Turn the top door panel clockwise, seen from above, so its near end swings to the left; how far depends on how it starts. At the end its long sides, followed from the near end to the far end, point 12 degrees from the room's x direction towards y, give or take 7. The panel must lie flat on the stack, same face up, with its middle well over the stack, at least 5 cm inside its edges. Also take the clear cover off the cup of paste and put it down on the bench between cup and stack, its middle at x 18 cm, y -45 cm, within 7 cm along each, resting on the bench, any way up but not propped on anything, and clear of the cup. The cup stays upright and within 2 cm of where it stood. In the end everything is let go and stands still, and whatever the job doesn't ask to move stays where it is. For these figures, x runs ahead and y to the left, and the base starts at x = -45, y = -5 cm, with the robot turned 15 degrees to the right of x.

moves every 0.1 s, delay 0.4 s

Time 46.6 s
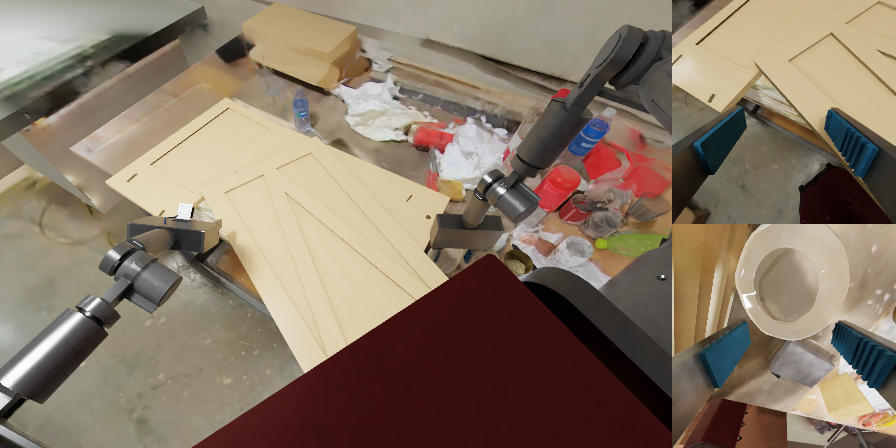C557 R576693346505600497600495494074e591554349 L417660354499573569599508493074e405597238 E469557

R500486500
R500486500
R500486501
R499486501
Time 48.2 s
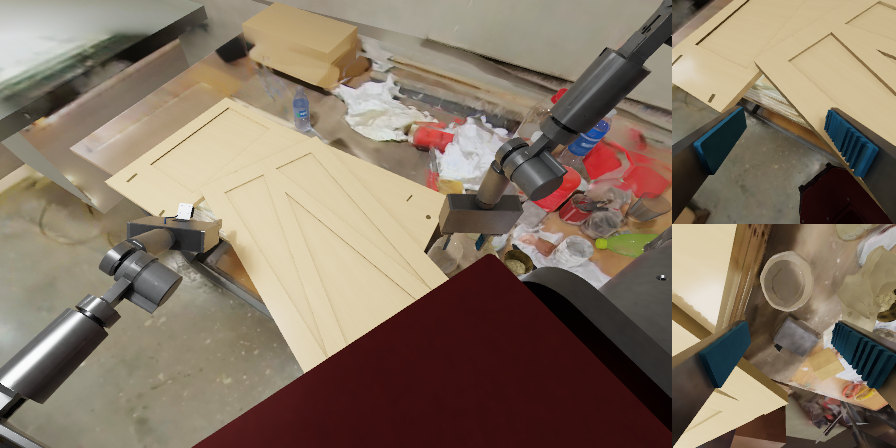C557 R575671345505600497600495495074e597536346 L417660354499573569599508493074e405597238 E469557

hold
hold
hold
hold
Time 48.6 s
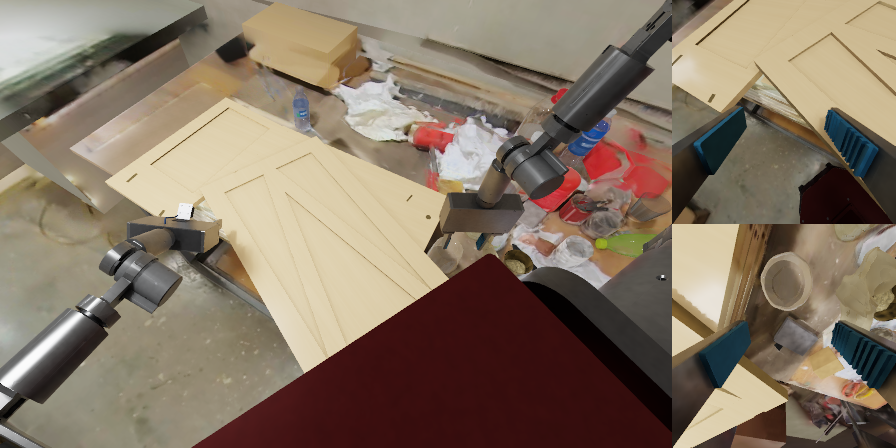C557 R575671344505600497600495494074e597535346 L417660354499573569599508493074e405597238 E469557

hold
hold
hold
hold
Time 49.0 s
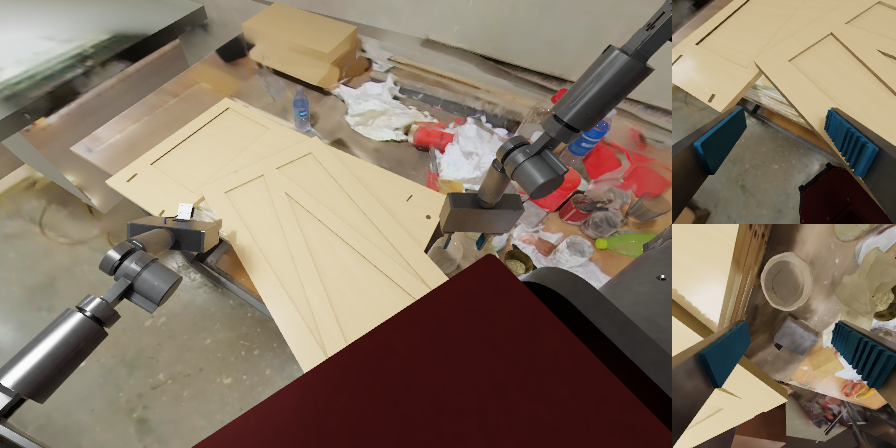C557 R575671344505600497600495494074e597535346 L417660354499573569599508493074e405597238 E469557

hold
hold
hold
hold
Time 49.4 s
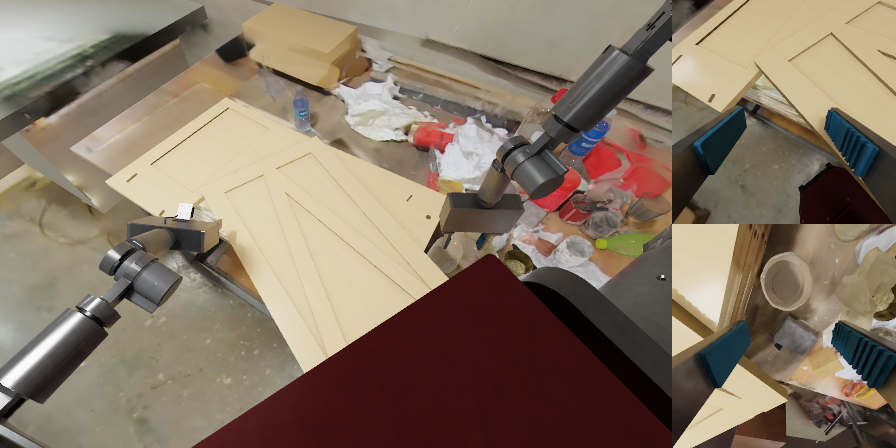C557 R575671344505600497600495494074e597535346 L417660354499573569599508493074e405597238 E469557

done
